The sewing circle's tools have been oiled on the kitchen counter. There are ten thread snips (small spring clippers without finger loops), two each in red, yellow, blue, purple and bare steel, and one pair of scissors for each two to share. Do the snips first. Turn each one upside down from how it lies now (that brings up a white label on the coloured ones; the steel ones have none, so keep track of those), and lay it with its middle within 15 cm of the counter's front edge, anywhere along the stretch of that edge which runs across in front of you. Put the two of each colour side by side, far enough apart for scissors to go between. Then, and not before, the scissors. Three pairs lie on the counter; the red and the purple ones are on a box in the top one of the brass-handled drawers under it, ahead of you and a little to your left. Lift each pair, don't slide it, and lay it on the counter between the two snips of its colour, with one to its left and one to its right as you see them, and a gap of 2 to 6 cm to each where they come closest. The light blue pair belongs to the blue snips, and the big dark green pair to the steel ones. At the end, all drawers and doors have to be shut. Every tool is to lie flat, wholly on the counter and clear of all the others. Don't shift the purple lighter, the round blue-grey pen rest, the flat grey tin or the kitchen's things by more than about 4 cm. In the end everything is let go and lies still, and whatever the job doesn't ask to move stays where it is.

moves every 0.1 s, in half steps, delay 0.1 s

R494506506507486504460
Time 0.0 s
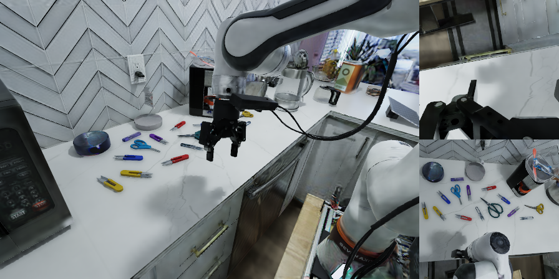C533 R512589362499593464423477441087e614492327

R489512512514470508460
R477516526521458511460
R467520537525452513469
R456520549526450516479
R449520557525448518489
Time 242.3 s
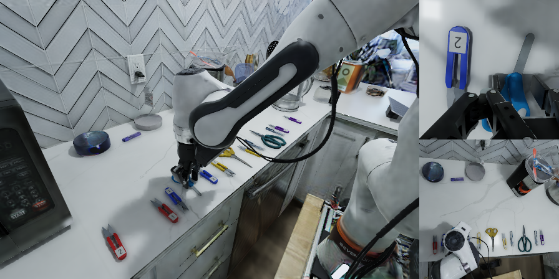C533 R489619370501600500442501418042e588494339

R496478500
R497462501
R520450484507490490500
R547444464514480482500
R570446445520472475487
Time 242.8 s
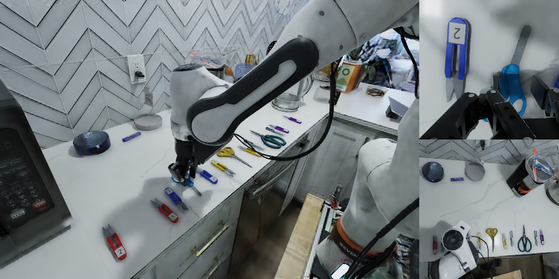C533 R489614369505600504448506415040e590493337

R585452434525468470487
R593460432529466470490
R597470434531464471500
R597478438530462473500
R595482444529460475500
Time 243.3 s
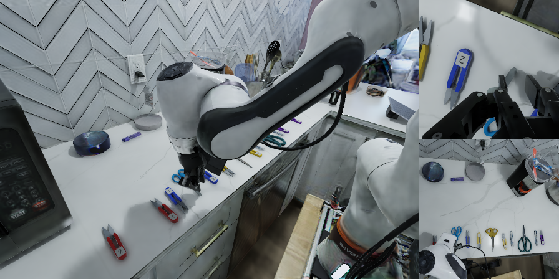C533 R499610357517596522470527409028e597492333

R591492449527458478500
R587502451526456480500
R582520453525452479500
R579534454523450478500
R571548456522450480500
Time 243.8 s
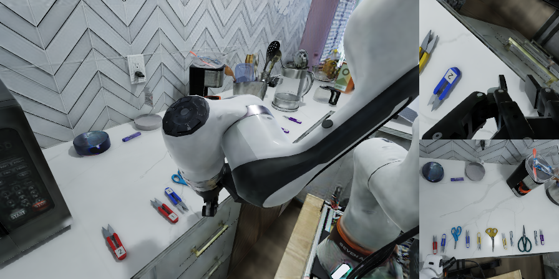C533 R512614344519588544504544410028e602492328

R565558460521448482500
R547568466521448486500
R533578472522448489500
R517586482524450497500
R505592487525452500500
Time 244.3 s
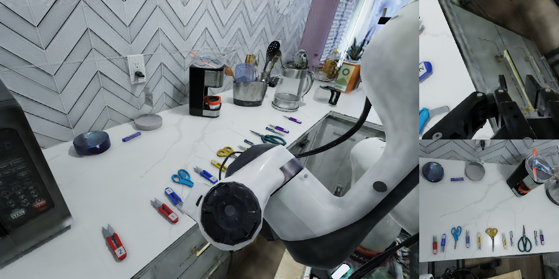C533 R517625338508579560533555423028e599493326

R498592490523456503500
R497586494520464504500
R496574495516472504500
R499550497510482503500
R497540501510486503500
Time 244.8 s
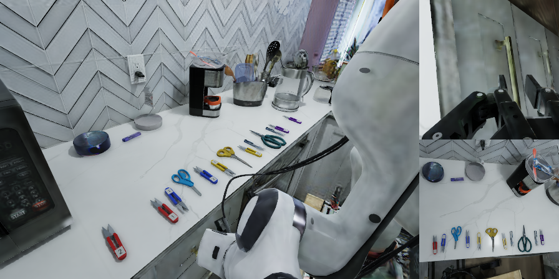C533 R516640337490571570549565442028e585495326

R495530502509488505500
R492526502509490505500
R494522503509492505500
R493520505510492503500
R494516506510492503500
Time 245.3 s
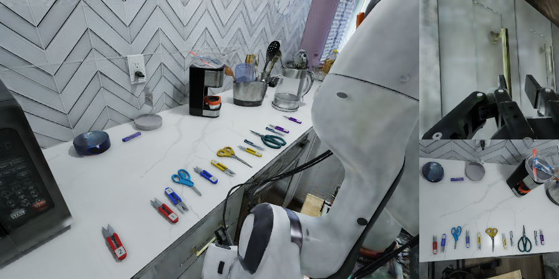C533 R515645336483569571551567447028e577497327

R494514508512494504500
R494512511513494505500
R494506511512496504500
R496502512510498503500
R498496512508500502500
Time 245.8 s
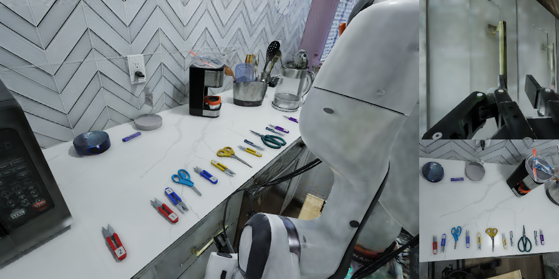C533 R514648335480567571552569450028e573499327

R497492514508500502500
R499490515508500502500
R499490515510500503500
R501492512508500502500
R501496507
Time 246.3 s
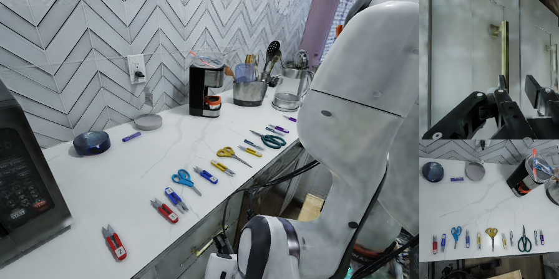C533 R514647337479565573552571452028e572499327

R502498505
R500500504
hold
hold
hold
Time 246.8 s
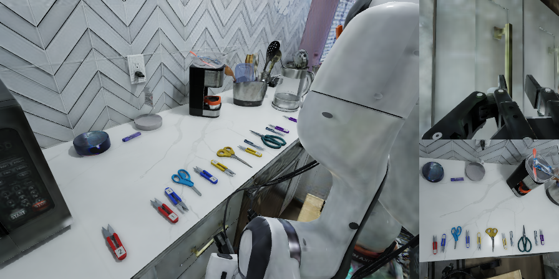C533 R514647337479564574552571453028e572499327

hold
R496516516
R490530531
R493530530
R494536533
R492536528
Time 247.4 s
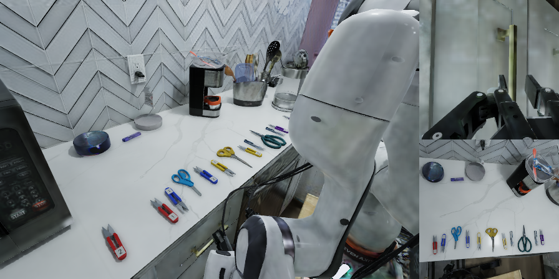C533 R513651342478563575552572454028e568501328

R490534527
R493528521494504499500
R495526518494504499500
R495522513494502499500
R496522512
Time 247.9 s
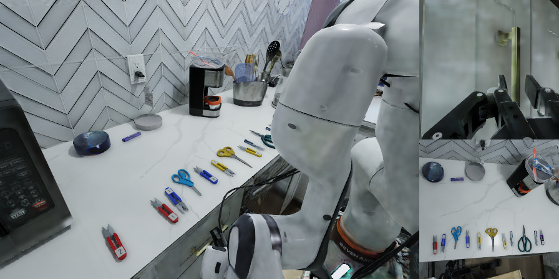C533 R511654347479562575551573454028e564503329

R497522510494502499500
R499522511494502499500
R499522511494502499500
R498518508495502497500
R500514504495502497500
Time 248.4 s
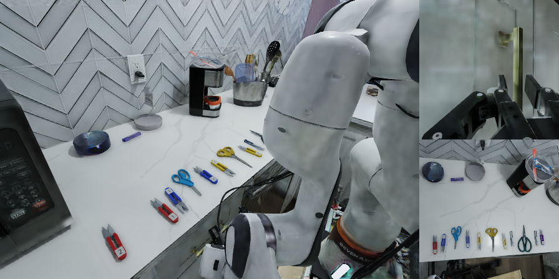C533 R511657349479562575551573454028e561505330

R500510500494500499500
R501508498494500499500
R501506498494500499500
R503506499494502499500
R503506499494502499500
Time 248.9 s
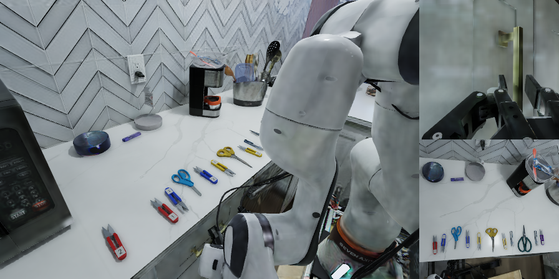C533 R510657349479563575551572454028e560505331

R501504498496500498471
R502500496496500498471
R500498496498498499474
R500498496500498500485
R499494497500498500488
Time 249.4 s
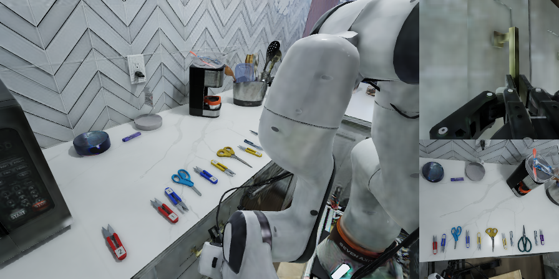C533 R511658349480565574551571451012e560505332

R498494499500498500488
R499494497500498500488
R499494497
R499496497
R498496499
R498494499
R499496497
R498496499
R498496499
R498496499
R498496499
R498496499
R498496499
R498496499
R499496497
R498496499
R498496499
R498496499
R498496499
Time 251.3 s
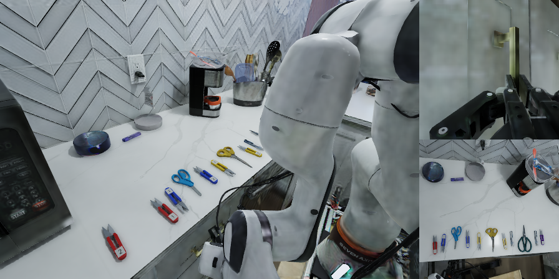C533 R511658349480565573552571452012e561505331

R516496483
R530496469500500500490
R551496450497500496490
R567496434
R579496424494502494490
R583496422492502494490
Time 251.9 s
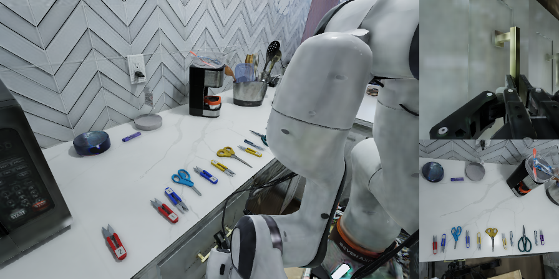C533 R518658342481567572554568451012e563504329

R581496421492504494490
R579496424490504493490
R575496427490504493490
R574496429490504490490
R570496433490504490490
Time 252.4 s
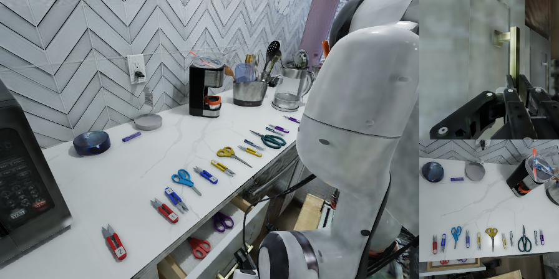C533 R532659329484572568558562448012e569501325

R562496440490504490490
R551496450491504491490
R534496466495504493490
R526496473497504494490
R522496476497504494490
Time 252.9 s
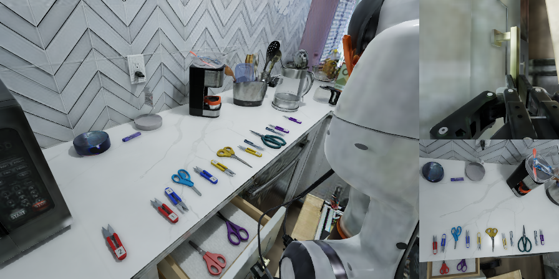C533 R541659321488576564561556445012e573499322

R521496477497504494490
R521496477497504496490
R521496477497504496490
R521496477497504496490
R521496477497504496490
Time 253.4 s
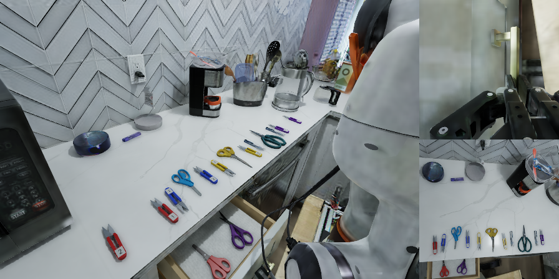C533 R544659318490578562563554443011e575499322

R521496477497504496490
R517496482499504497490
R512496486
R507496490
R506496492
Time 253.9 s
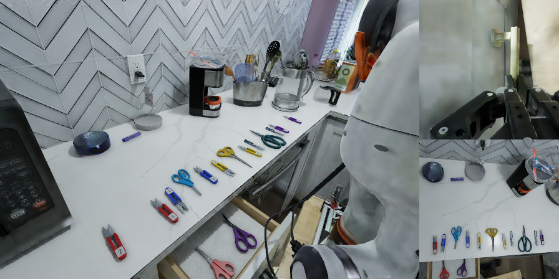C533 R546659316490578561563552443011e576498321

R506496492
R504496493
R502496496
R498496499
R495496502
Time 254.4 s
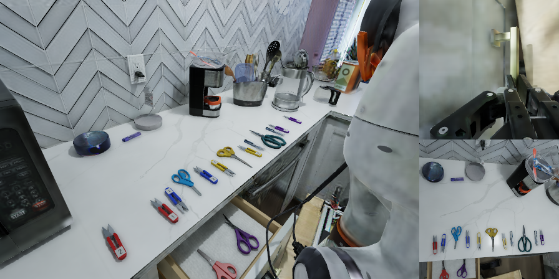C533 R547659315492579561563551442011e576498321

R494496503
R494496503
R493496505
R493496505
R495496502
R497496501
R497496501502502501518
R497496501502502501518
R497496501502500501517
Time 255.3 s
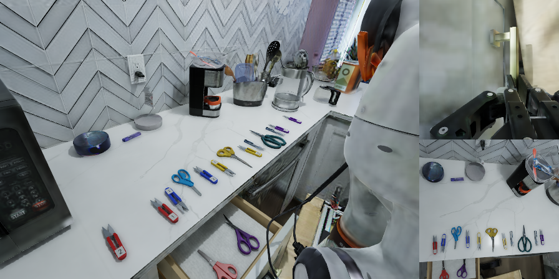C533 R547658315492578562562552442020e577498321

R504504500501500498508
R514512503
R516516504498500495500
R516516504498500495500
R516516504498500495500
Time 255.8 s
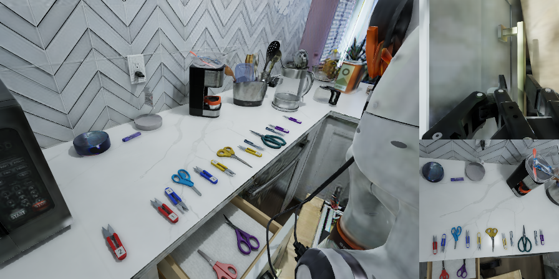C533 R545656314490577562561554442029e578497320

R512516502
R509514500
R503510499
R509486500
R518462500
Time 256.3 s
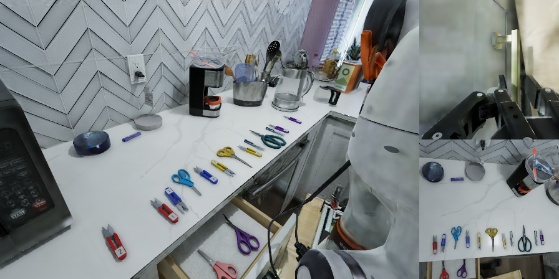C533 R549657315494578563563552442029e582497320

R519434494492506498500
R512410490488510498500
R493404487478516499500
R481408485469520499500
R476422485463526496514
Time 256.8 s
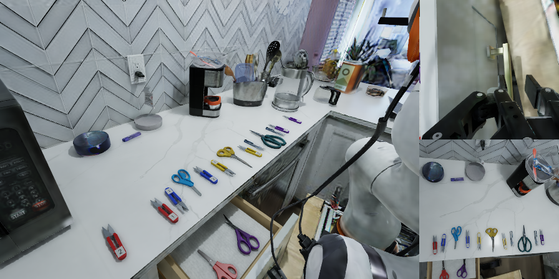C533 R551647312507582556560542432029e596494321

R477434483460530494514
R481446481461532493511
R485452476460534490500
R489454474462536491500
R487452468462538491500
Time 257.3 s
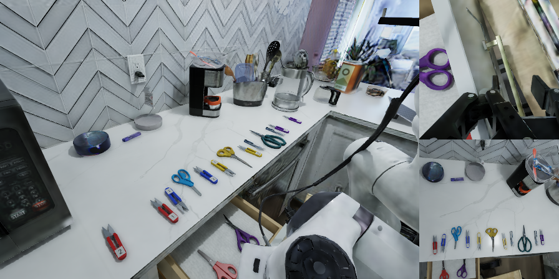C533 R547639310521592531544520412043e611492326

R485448465464540492500
R484446462465540493500
R480442462475544496500
R475438462483546498500
R459440476502546501500
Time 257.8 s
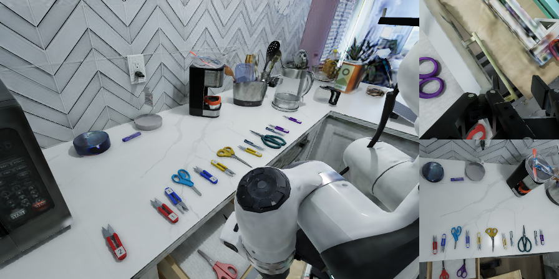C533 R543632306530595507519501402043e613492329

R447442490517548502500
R434450505523550499500
R425462521526552498500
R423478529519554499500
R421490533511556501500
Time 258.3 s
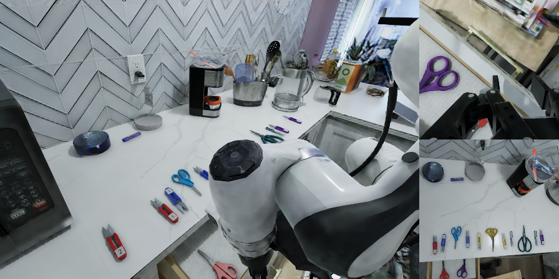C533 R531624309529595507488511401043e610492329

R427498536507554508500
R426500537503552515500
R445500523504538514500
R450502521504532518500
R455502517502530522500
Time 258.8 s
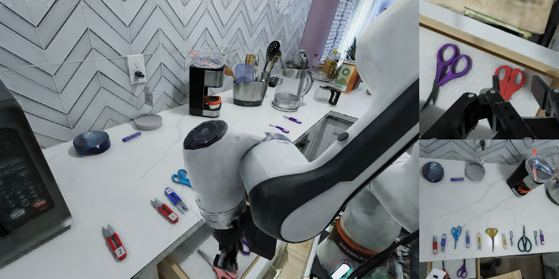C533 R519624317524597500459510410043e604492329

R454502518503530524500
R470502513502522517500
R477502513500520516500
R481502510500516516500
R482502508500516516500
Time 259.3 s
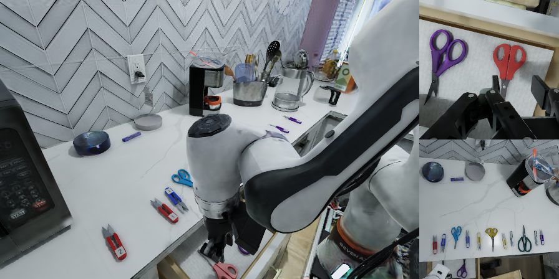C533 R514626320515599499448507415043e603492329

R485502508500516516500
R486500506500516516500
R486498506500514516500
R487496507499514515500
R491494504501512512500
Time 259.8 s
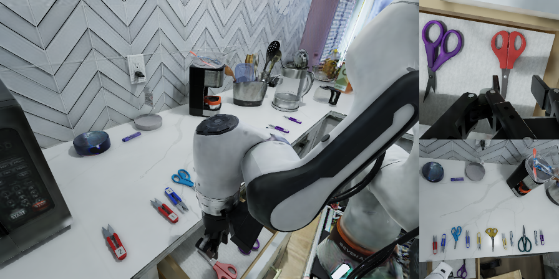C533 R511627323509600498443503418043e603492330

R496492500500510509500
R497490496501508507500
R498488495499506506500
R498488495499506506500
R498488495499506506500
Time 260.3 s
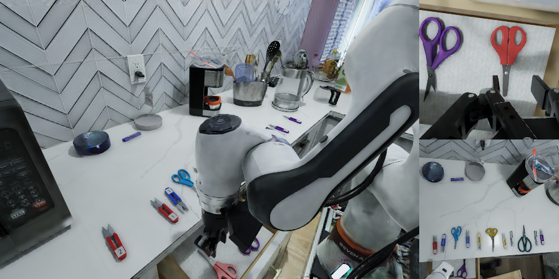C533 R510627324507600498441502420043e604492330

R501490494500504504500
R502494492
R502496492
R502500492
R500502491
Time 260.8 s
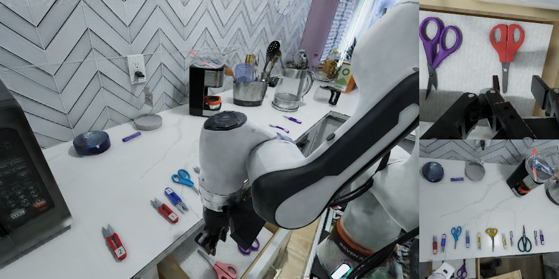C533 R510626324505600498439501421043e606492329

R500502496
R499502497
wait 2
R498528499
R497552501498500499500
R499576502
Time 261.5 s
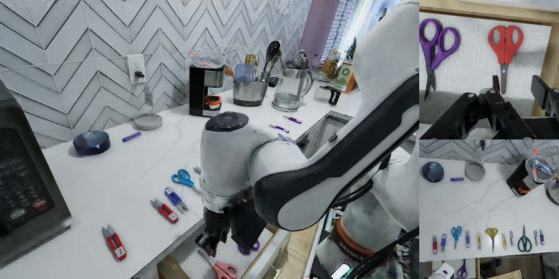C533 R510628323504600498439500421043e604492330

R499584502497500494500
R496572503497500494500
R494562503497500494500
R490552506
R489544508
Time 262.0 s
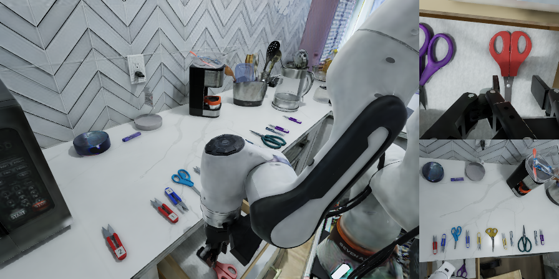C533 R512640322506600496439500421043e594493331

R488538510
R488532510
R487528511
R489526512499500497500
R489524512
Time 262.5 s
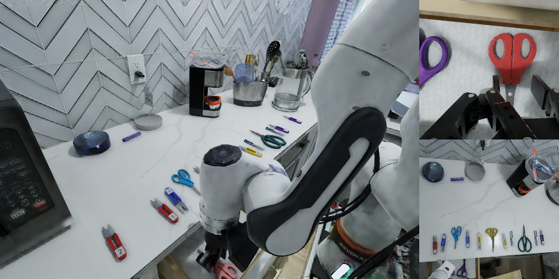C533 R512645322506600495439500421043e589494331

R487520511
R487516511
R487512511
R487510511
R487510511
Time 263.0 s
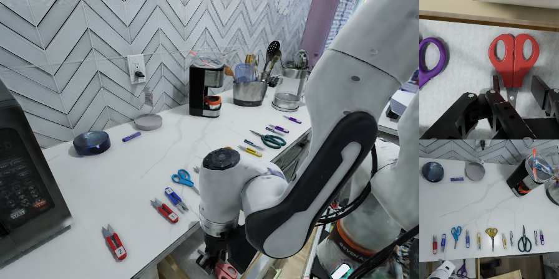C533 R512647322506600495438500421043e586494332

R487510511
R489510512
R493508510
R495506509501496498460
R496504507501496498460
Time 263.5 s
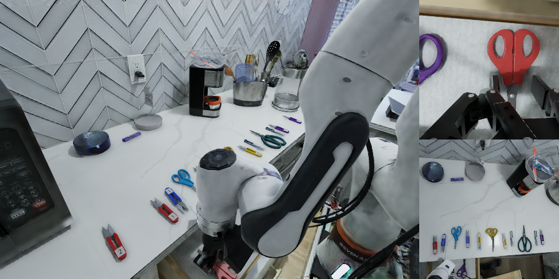C533 R510648323507600494438500422034e584495332

R498502508501496498461
R499502506501496498471
R500502504501496498479
R503502504501498498479
R504502502501498498479
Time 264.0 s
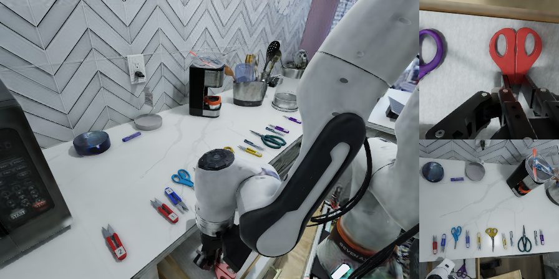C533 R510648323507600495439500421021e584495332

R504502502
R504502502
R504502502
R504502502
R504502502
R504502502
R504502502
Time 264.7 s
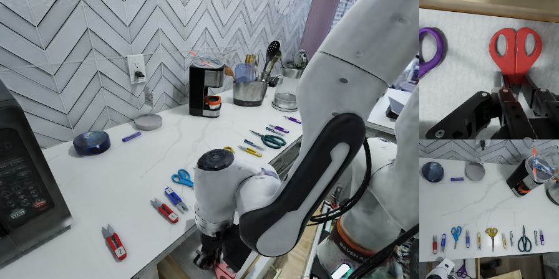C533 R510648324507600495439501421021e583495332

R504502502
R504502500
R504502500
R504502500
R504502500
R504502500
R504502500
R504502500
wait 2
R504478500
R503456499
R506428497490500488490
R500402491481500481490
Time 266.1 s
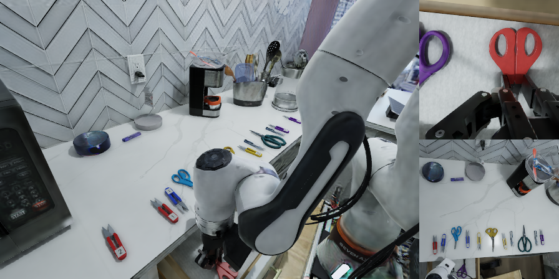C533 R513647325513599495439504420021e585494332

R493380483474502477490
R489372474469502477490
R492372468472502480490
R495376468476502485490
R490380472482502495490
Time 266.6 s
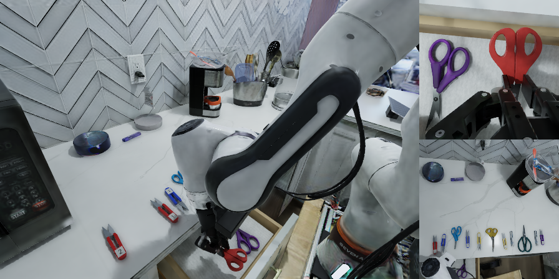C533 R516630324532593482440505420021e591493333

R486380479489502503490
R480380487494502508490
R477378492496502512490
R460392506500502516490
R444408520504502518490
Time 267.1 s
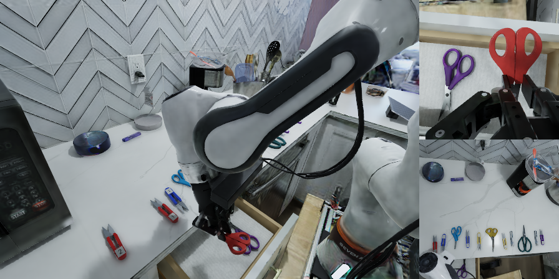C533 R514613325532592479439503420021e597492333

R429430530508502520490
R419446536509502521490
R411458534512502520490
R401466533513502523490
R391474530513502523490
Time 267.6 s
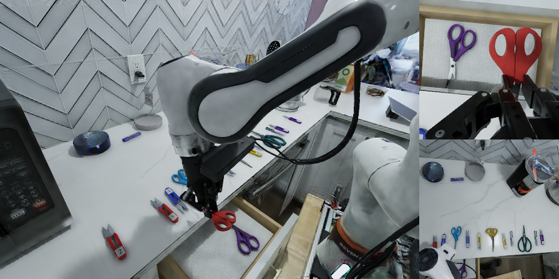C533 R503605334524596485439503421021e598492333

R386478527513504523490
R382480521511506522490
R378480516511506522490
R376486502510508519490
R375494488508510518490
